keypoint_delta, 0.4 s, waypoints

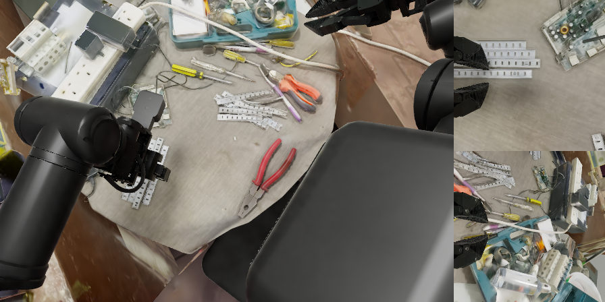R 188 630 432, -74 66 13, 22 5 97, 21. L -173 741 100, 0 100 -1, 96 -1 -29, 22. Camera 779, 0 98 20, 100 0 0

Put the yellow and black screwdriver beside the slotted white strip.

R404494505546536457539544448 L472392450505496549512495542
